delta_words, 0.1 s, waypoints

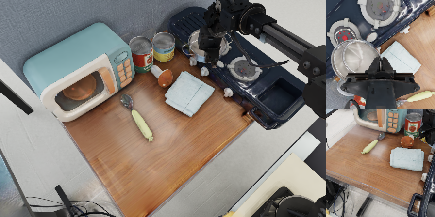R 119 438 371, 1 100 9, 4 9 -100, 9. Camera 545, 1 89 46, 100 -1 0

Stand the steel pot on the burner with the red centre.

R right 15 down 2 away 27 cw 2 close 9
